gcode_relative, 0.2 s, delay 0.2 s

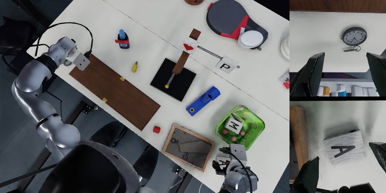R 250 -335 29, 14 10 -99, 49 -87 -2, 78. L 231 420 52, -2 39 -92, -100 -1 1, 54. Camera 137 -44 833, 18 13 -98, 59 -81 0

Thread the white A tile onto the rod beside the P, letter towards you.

T1 G91 G1 X0.5 Y-0.1 Z1.3 A0.0 B-0.1 C0.3 S38.3
T2 G91 G1 X0.0 Y0.0 Z0.0 A0.0 B0.0 C0.0 S55.4
